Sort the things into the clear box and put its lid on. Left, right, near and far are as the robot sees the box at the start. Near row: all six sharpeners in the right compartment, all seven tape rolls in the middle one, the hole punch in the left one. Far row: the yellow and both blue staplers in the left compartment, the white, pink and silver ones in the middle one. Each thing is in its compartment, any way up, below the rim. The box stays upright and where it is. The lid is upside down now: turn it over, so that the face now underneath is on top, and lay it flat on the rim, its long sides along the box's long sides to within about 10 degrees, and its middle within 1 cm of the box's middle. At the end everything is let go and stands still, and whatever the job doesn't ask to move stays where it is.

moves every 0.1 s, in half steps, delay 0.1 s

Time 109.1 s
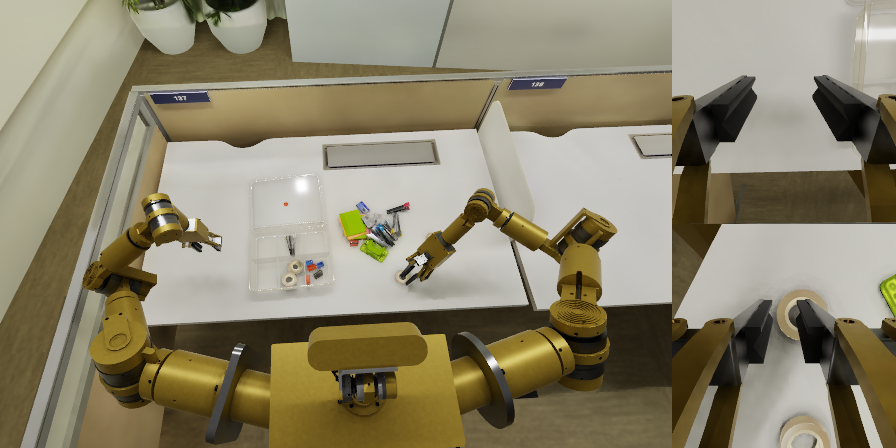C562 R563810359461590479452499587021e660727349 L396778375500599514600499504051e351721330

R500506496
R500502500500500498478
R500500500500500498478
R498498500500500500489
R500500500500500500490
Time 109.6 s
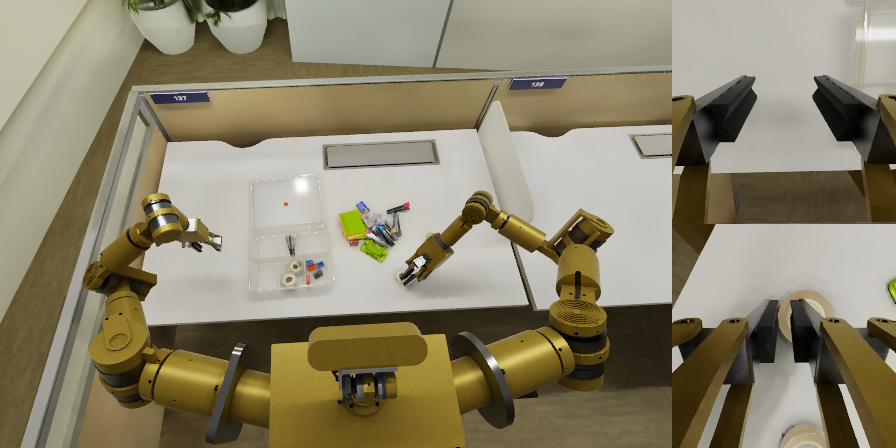C562 R562811358462590479451500587011e659727349 L396778375500599514600499504051e351721330

R500500500500500500490
R500500500500500500490
R500474500
R500448500
R498438504
R498438506
R498438506
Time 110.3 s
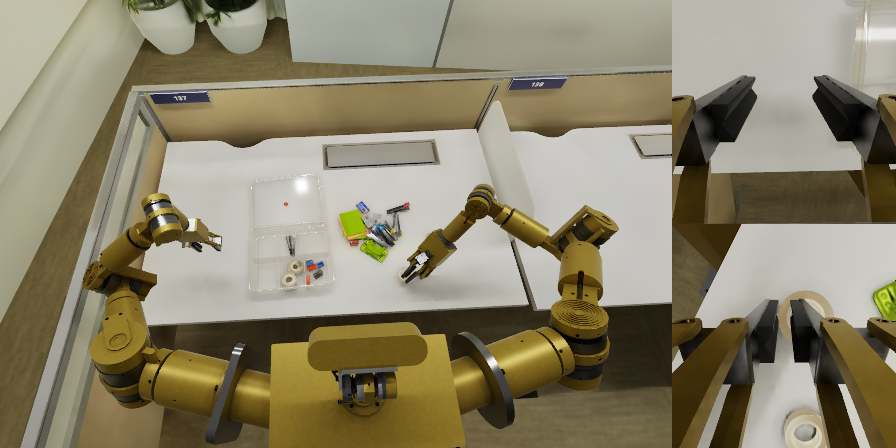C562 R563800358462590478451501587011e659724351 L396778375500599514600499504051e351721330

R498438506
R500464506
R500490504
hold
hold
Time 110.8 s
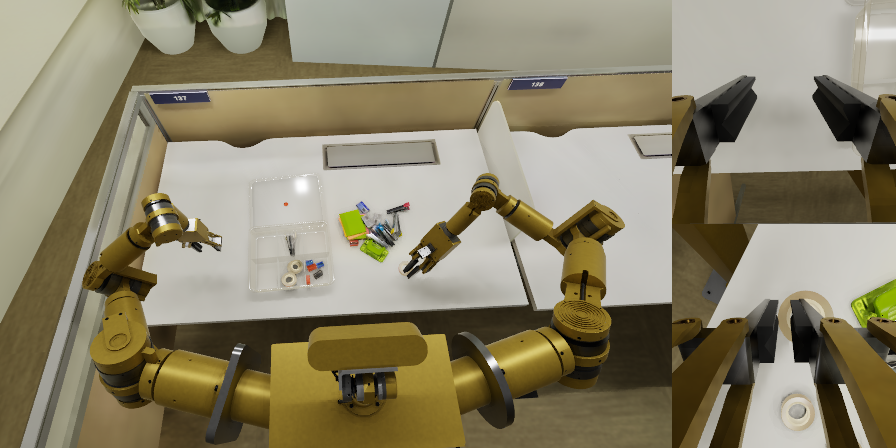C562 R562792358462590479451500587011e658720354 L396778375500599514600499504051e351721330

hold
R492500506e492502504
R467500520500506502490e473506511
R434500536500512504490e453512517
R403500549500516506490e429514524
R375500555500520508490e406516525
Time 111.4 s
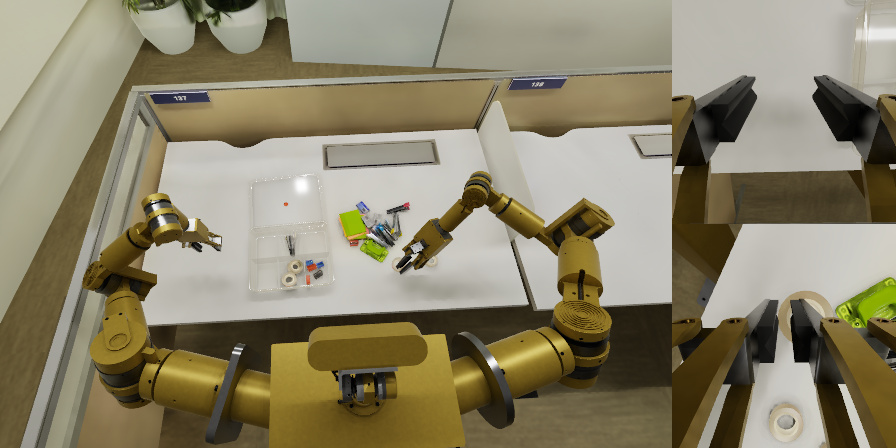C562 R551792366459589482459499591011e649722356 L396778375500599514600499504051e351721330

R357498554500522508490e388514524
R341496545498522506490e371508519
R332496533498522506490e357500512
R327494516496522504490e352494502
R330496500496520502490e348486489
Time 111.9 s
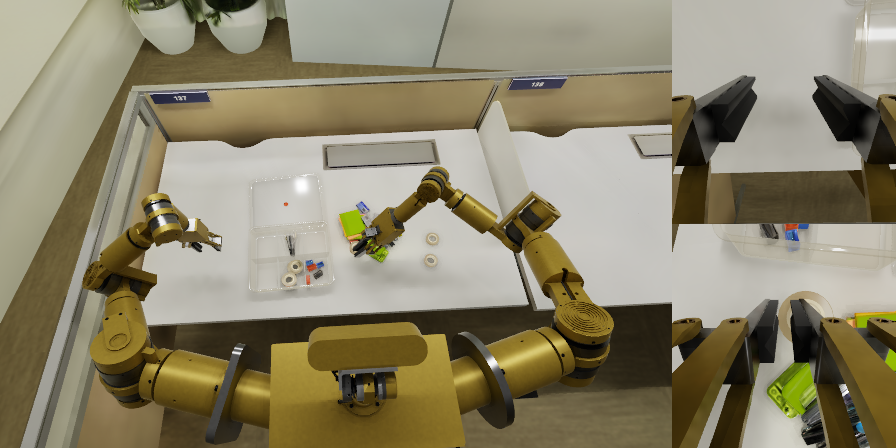C562 R511793379452587492483500599011e618723359 L396778375500599514600499504051e351721330

R335494483498516500491e353478478
R352496466498514498490e362472468
R364496452500512498490e374470459
R385498445500510496491e388470454
R405496445500506496491e405470453
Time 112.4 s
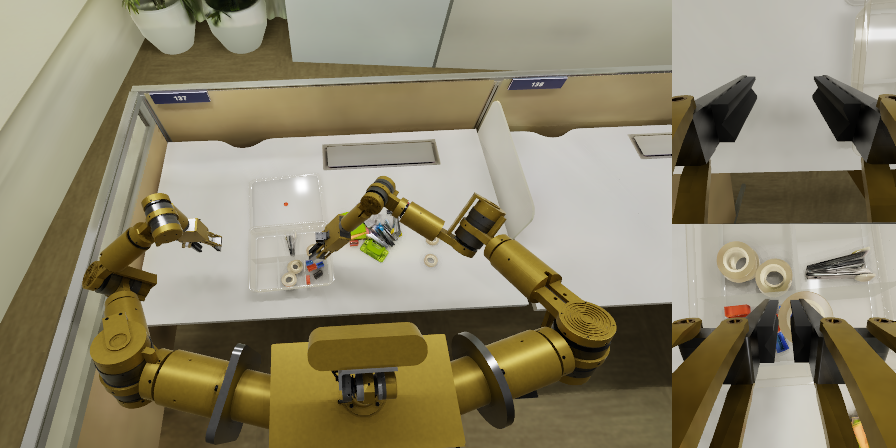C562 R475794373454589499499501600010e585717352 L396778375500599514600499504051e351721330

R425496450502504498491e426474458
R446496459502504498491e448480467
R470498472e467486478
R487498487e486494491
hold
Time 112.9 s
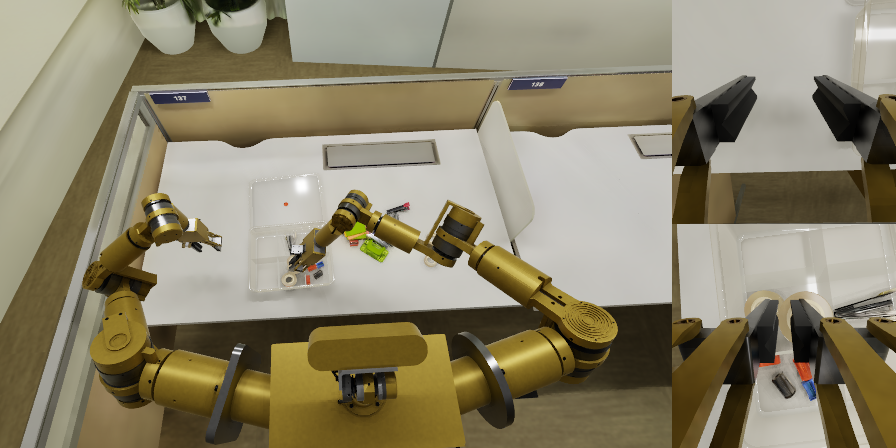C562 R463793365455589501502500600010e571712345 L396778375500599514600499504051e351721330

hold
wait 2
R500512502
R500524504
R500520500
R500520498
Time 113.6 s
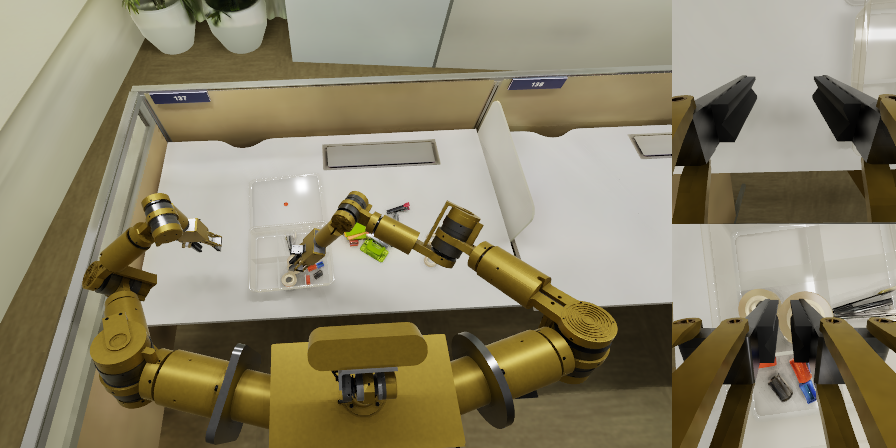C562 R463796366455589502503499600010e571713344 L396778375500599514600499504051e351721330

R500526500
R500522500
R502520502
R500522506
R500520506
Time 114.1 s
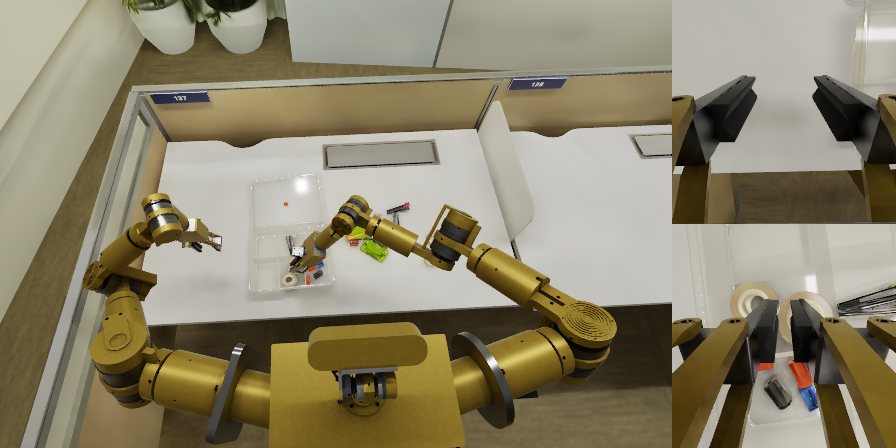C562 R463802368455589502502499600010e570715343 L396778375500599514600499504051e351721330

R500508500500502500514
R500500498500500500509
R500500500500498500507
hold
hold
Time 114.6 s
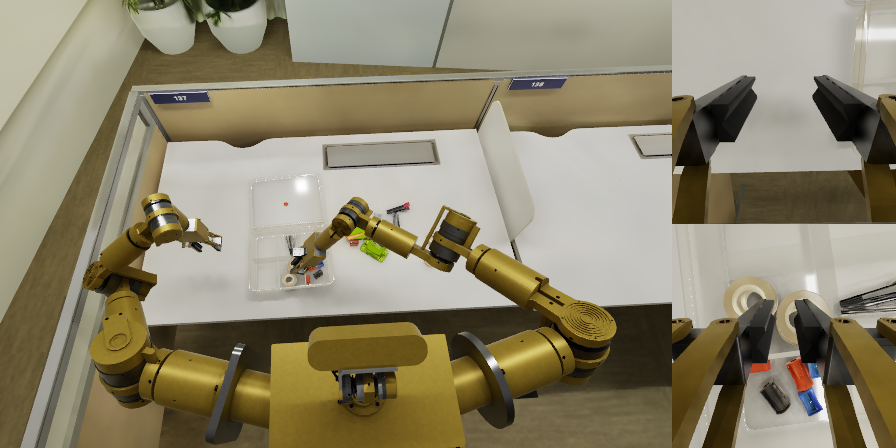C562 R464803368455589502503499600018e570714343 L396778375500599514600499504051e351721330

hold
R500472500
R500442500
R500430504
R500430506
R498430506
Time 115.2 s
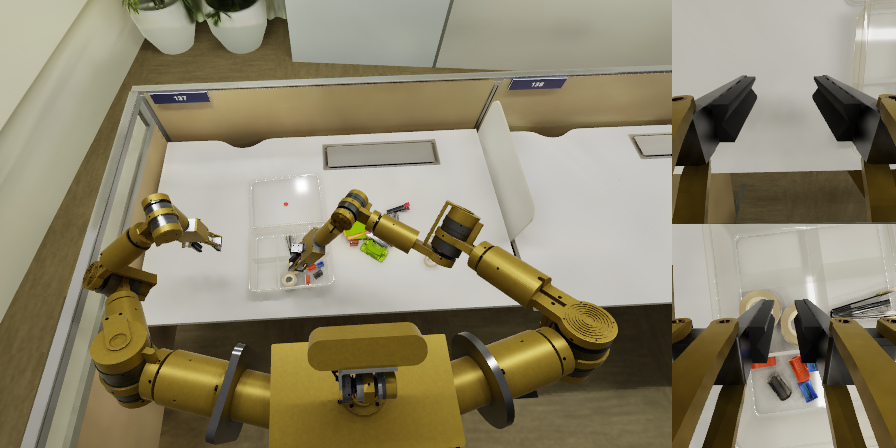C562 R464791367455589502502499600018e570710344 L396778375500599514600499504051e351721330

R498430504
R498428504502500500505
R498428504502500500505
R498458502
R498488502
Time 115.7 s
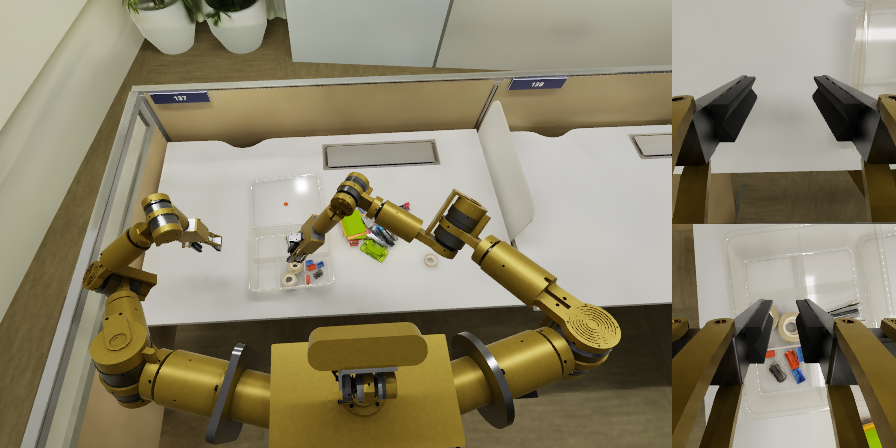C562 R463774368455589503503498600021e570702347 L396778375500599514600499504051e351721330

hold
hold
R506502506e504500502
R527512524498500498500e517506513
R555524547496498498500e539516526
R584536569494498498500e562528540
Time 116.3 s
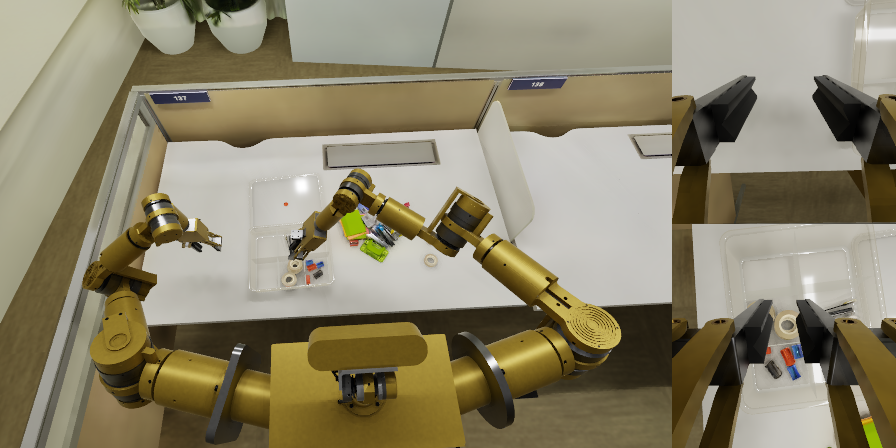C562 R469776372456590501501499600021e576703350 L396778375500599514600499504051e351721330

R615548587492498498500e583534547
R643556596492498500500e603540550
R667560600494498500500e622542547
R689562595494498498500e632540538
R707558588496498498500e643536528
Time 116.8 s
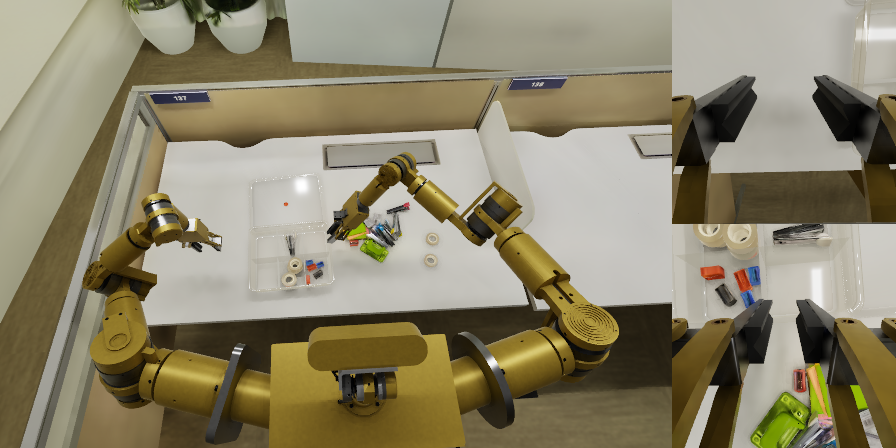C562 R506790395457590493495505600021e602712360 L396778375500599514600499504051e351721330

R720554577498496500500e653532515
R727548561498496500500e656526501
R728538547500496500500e653518489
R721526533504496500500e647508478
R707516518504496500500e638500468
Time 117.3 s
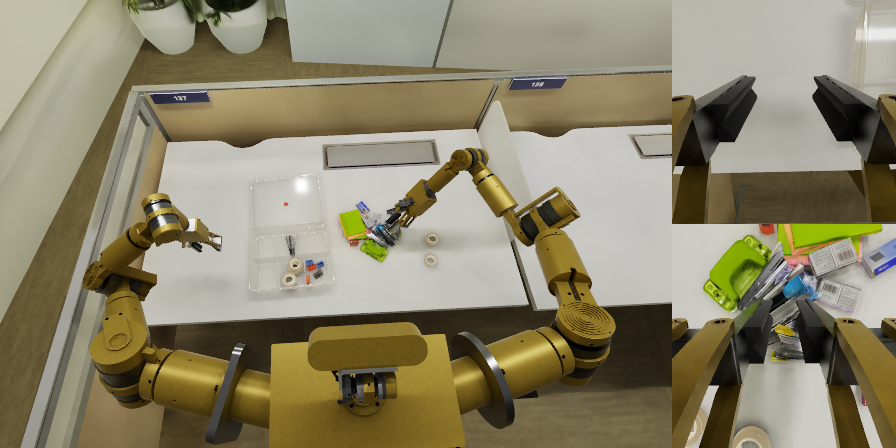C562 R562800408456589490486504599021e638718361 L396778375500599514600499504051e351721330

R690508507504496498500e620492465
R664502499506496498500e600488464
R632498495506496498500e580486466
R599496494e555488475
R558496497502500498500e531492486
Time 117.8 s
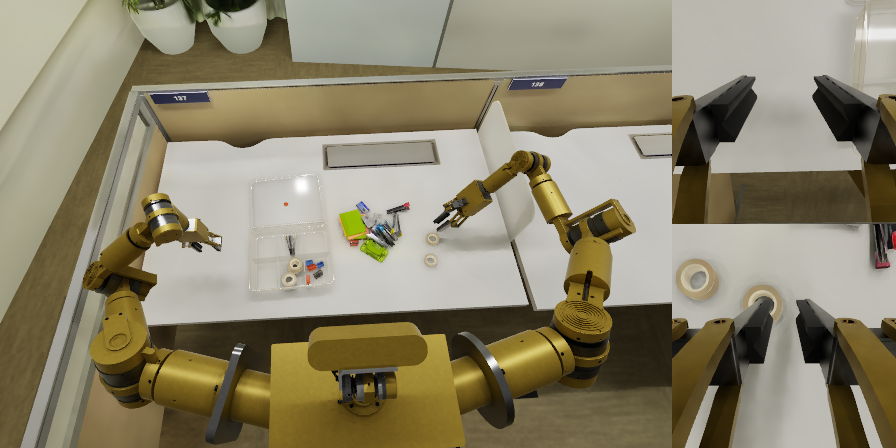C562 R600800407457590491481500598021e662716353 L396778375500599514600499504051e351721330

R522500499e512496495
R506500500
hold
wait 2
R488506497
R478512495
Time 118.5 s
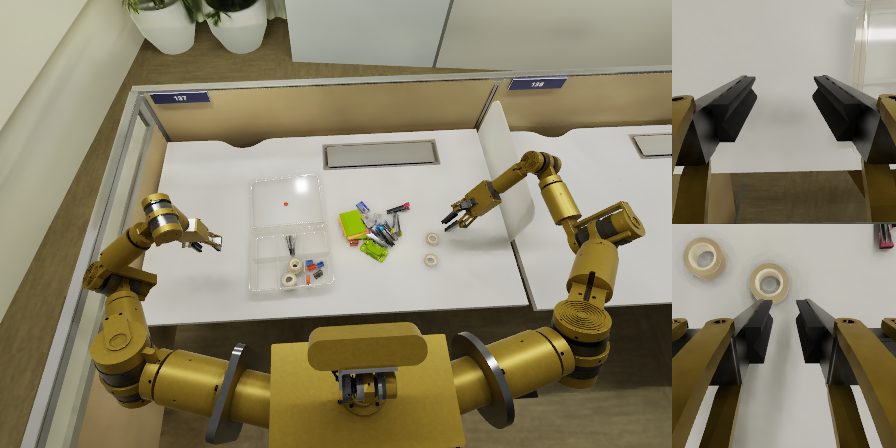C562 R602800407457590492481500598021e665716352 L396778375500599514600499504051e351721330

R476514493
R486508495
R486508495
R478512495
R474514493
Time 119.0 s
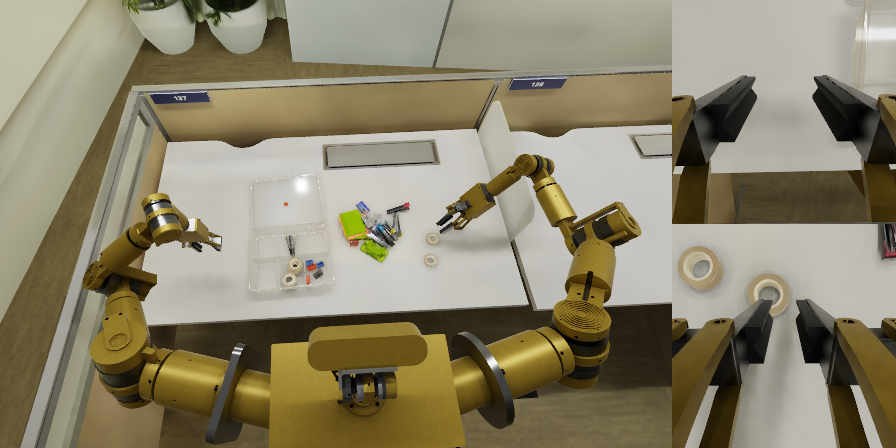C562 R598802406457590492481500598021e664717352 L396778375500599514600499504051e351721330

R476516495
R478518495
R478518493
R486522493
R492526496
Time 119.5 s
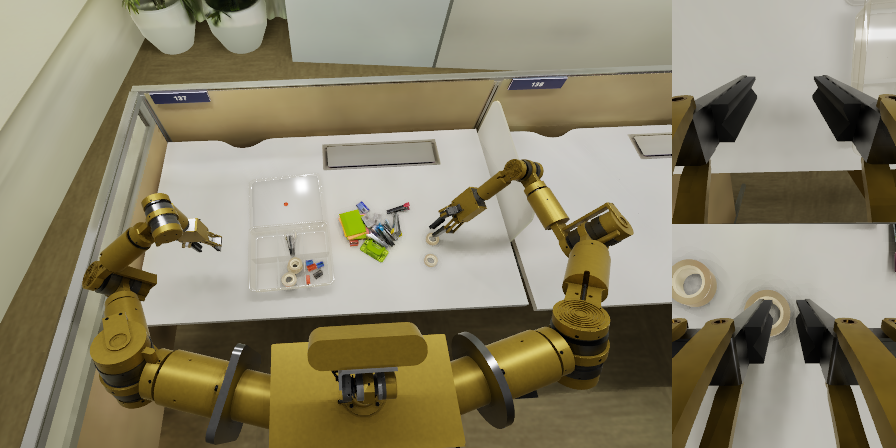C562 R592807405457590492481499598021e662720352 L396778375500599514600499504051e351721330

R494528498
R498516498
R498504498
R500500500498500500479
R500500500498500500479
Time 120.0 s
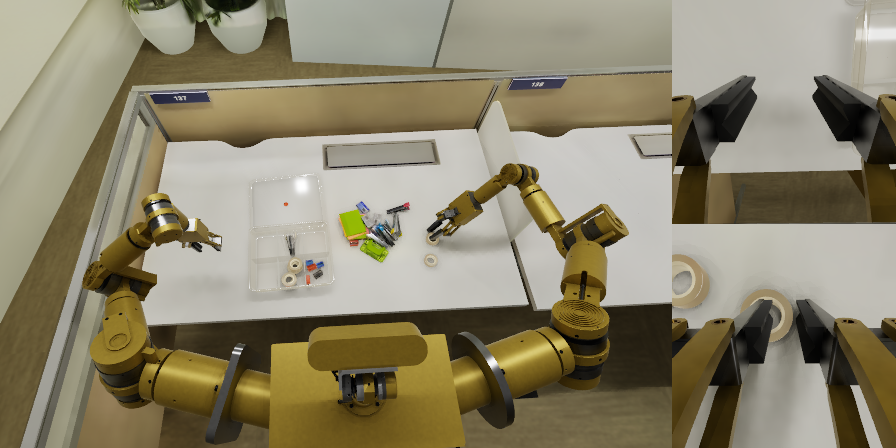C562 R591811404457590491481500598012e661722352 L396778375500599514600499504051e351721330

R498500500500500500489
R498500500500500500490
R500500500500500500490
R500470500
R502438500
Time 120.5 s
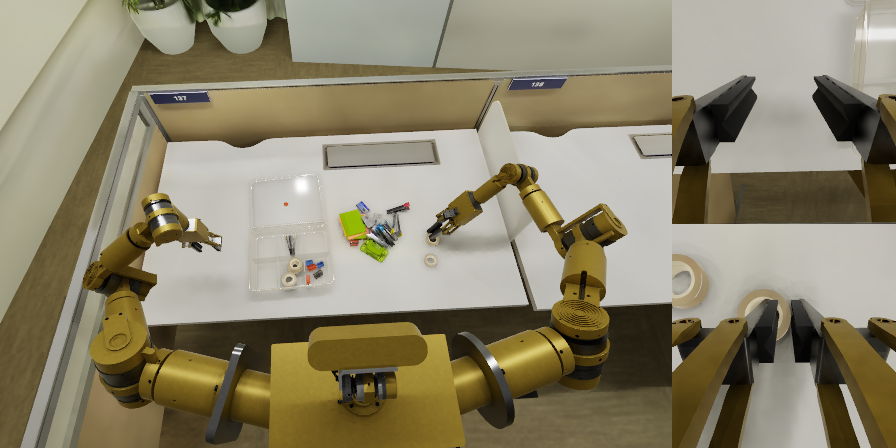C562 R591809404457590491480501598011e661720352 L396778375500599514600499504051e351721330

R502426506
R500424506
R500424506
R500424504
R500424504
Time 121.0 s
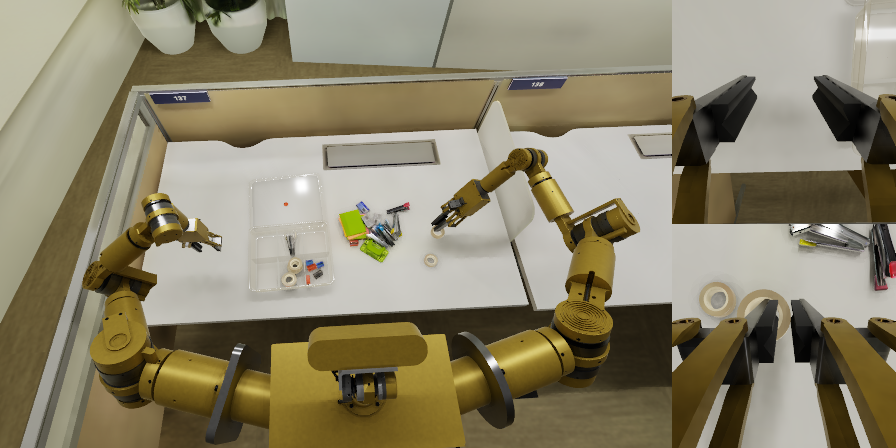C562 R592790404458590491480501598011e663713354 L396778375500599514600499504051e351721330

R500424506
R500424506
R498424506
R498424506
R498424506
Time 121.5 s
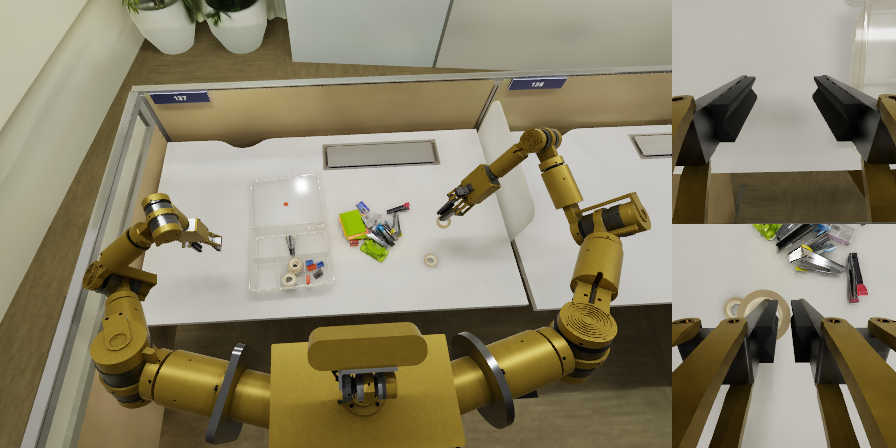C562 R592772404458590491480501598011e663706356 L396778375500599514600499504051e351721330

R496454504
R496486504
hold
hold
R492504502e494502504
R468518506498504498490e475508511
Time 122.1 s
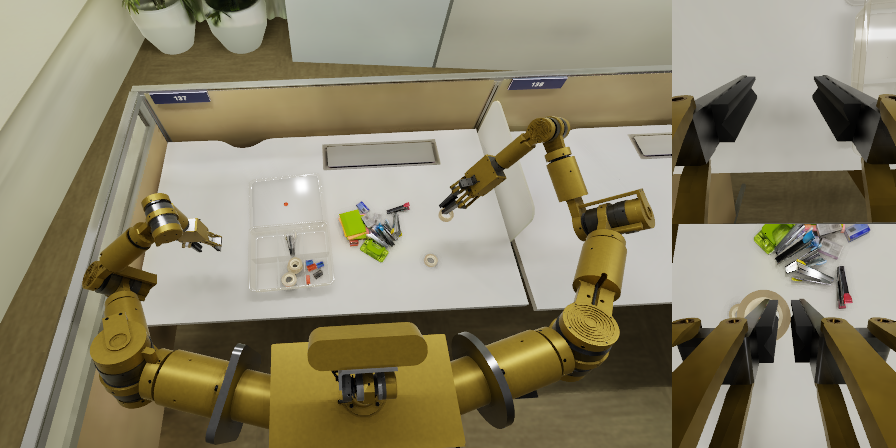C562 R591764405457590491480500598011e659702359 L396778375500599514600499504051e351721330

R435536508496508494490e451514519
R399550508496508494490e428522526
R370560503496510492490e406528527
R346568491498512492490e388530524
R321570480500510492490e373532517
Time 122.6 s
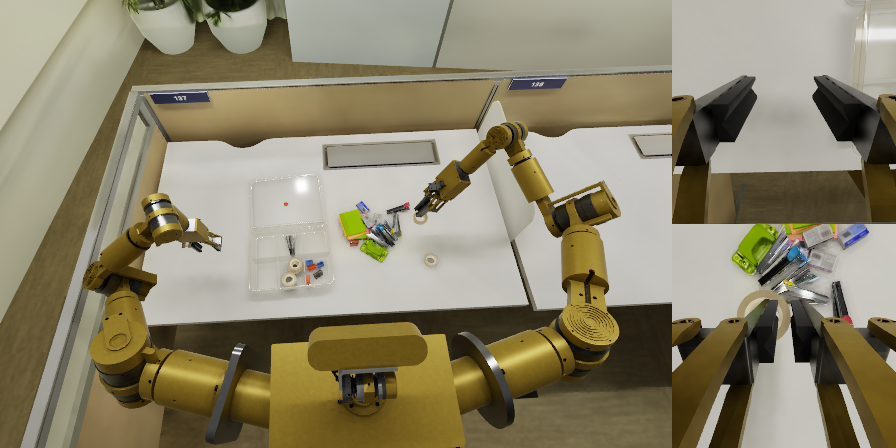C562 R564778408463593495494503600011e640707363 L396778375500599514600499504051e351721330

R306568465502510494490e357532508
R289558446504508498490e350530494
R280546427506506500490e347526481
R279532411508506504490e350520467
R283516398510504509490e360516456
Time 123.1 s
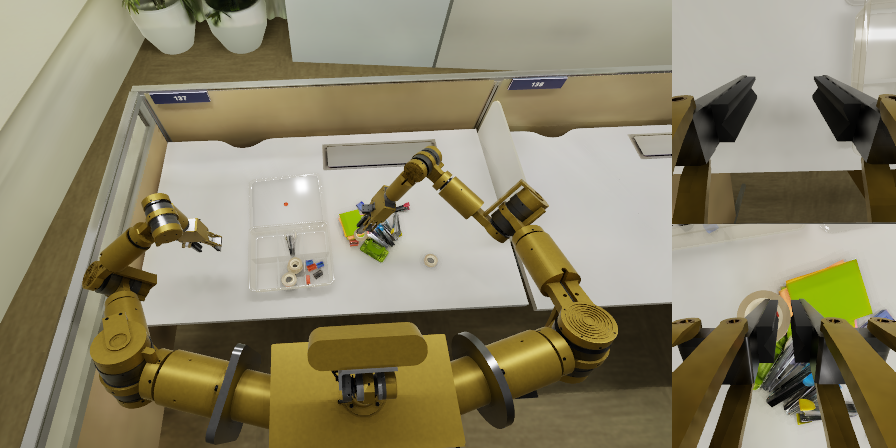C562 R511792396464593504507498600011e605714360 L396778375500599514600499504051e351721330

R298504388509502511490e371510447
R314490383507502514490e385504443
R342480387505500514490e405500445
R372476399505498512490e423498450
R404478420503498510490e444496461
